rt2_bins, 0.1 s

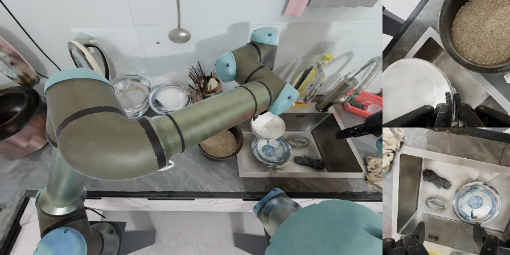R 372 -547 405, 26 -10 -96, -19 97 -15, 70. L 471 -242 369, -22 -16 -96, 68 68 -26, 5. Camera 68 -4 943, 51 3 -86, 3 -100 -2

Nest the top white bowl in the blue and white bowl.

0 134 130 145 134 118 105 50 132 110 119 128 128 128 255
